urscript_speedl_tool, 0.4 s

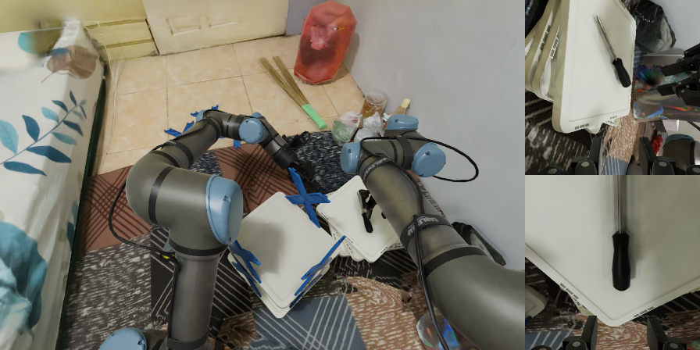R 365 788 409, 1 93 -38, 100 0 2, 45. L 177 793 517, 70 42 -58, 33 -91 -27, 35. Camera 943, 0 81 58, 100 0 0

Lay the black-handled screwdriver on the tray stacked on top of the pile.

halt
